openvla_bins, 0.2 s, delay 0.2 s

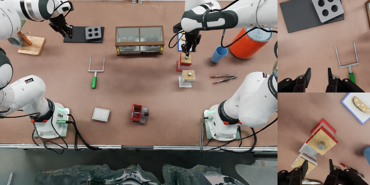R 316 -244 996, 18 59 79, 78 -57 24, 50. L -429 -340 981, 0 35 94, 96 24 -9, 41. Camera 1034, -1 -36 -93

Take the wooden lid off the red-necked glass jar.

128 128 128 128 127 128 142 128 128 128 128 128 128 115
